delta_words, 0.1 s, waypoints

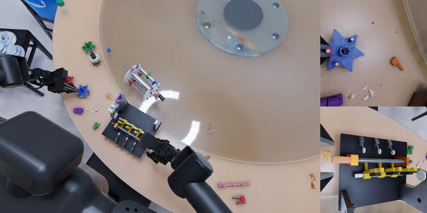R -30 857 87, -43 87 26, 51 0 86, 43. L -458 959 398, 47 88 2, 5 0 -100, 6. Camera 1010, 0 95 30, 100 0 0

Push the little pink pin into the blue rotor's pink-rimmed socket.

R right 0 tipaway 0 open 1 L down 3 away 1 tipaway 0 close 6
